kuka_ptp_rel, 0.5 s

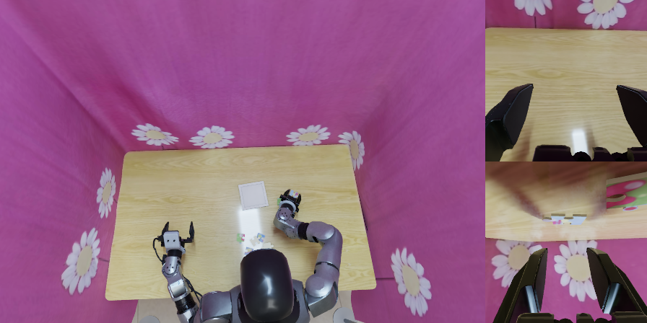R joints -73 -36 100 13 -68 38 72, 368 -172 38, 70 -45 -55, 54 84 0, 37. L joints 7 23 33 -26 -25 32 -27, 271 278 99, 94 -9 -31, -9 -100 2, 82. Camera 53 55 1151, 39 -3 -92, -9 -100 -1

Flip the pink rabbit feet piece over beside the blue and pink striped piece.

R: PTP_REL {A1 -1.40, A2 -9.41, A3 -12.44, A4 -12.15, A5 16.88, A6 -6.54, A7 -2.32}
R: GRIP(35.9)
